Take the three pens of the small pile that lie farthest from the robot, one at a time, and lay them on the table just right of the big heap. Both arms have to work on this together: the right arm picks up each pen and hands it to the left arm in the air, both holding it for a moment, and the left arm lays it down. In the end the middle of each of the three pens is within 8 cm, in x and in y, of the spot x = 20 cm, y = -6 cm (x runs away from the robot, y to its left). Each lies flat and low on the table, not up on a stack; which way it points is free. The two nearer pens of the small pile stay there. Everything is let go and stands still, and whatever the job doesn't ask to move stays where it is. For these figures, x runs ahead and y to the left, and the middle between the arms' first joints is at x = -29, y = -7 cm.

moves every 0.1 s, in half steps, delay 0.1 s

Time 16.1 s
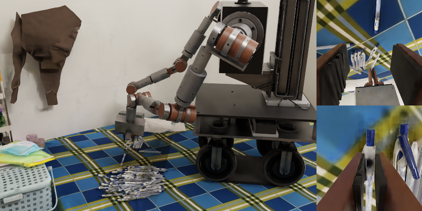C520 R462731752498600495595500469008e535627765 L463705692490588547402484508038e509629592

R503430467501490504493
R503434439501488506493
R504442418501488506493
R505456402501488506493
R504468396501486506493
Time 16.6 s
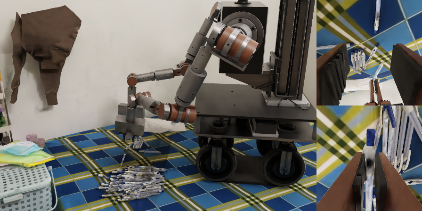C520 R462713735494600496598505479008e542631758 L463705692490588547402484508038e509629592

R505480400501486506493
R504488406501486506493
R502494431501486506493
R501496451501488506493
R501500478500494502493
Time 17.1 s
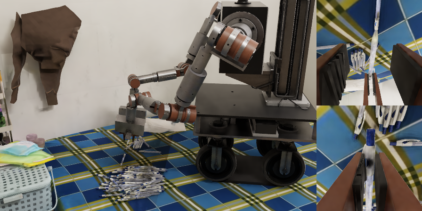C520 R464711716490599496599510490008e543629748 L463705692490588547402484508038e509629592

R501500494e496500511
Re498502512
hold
hold
hold
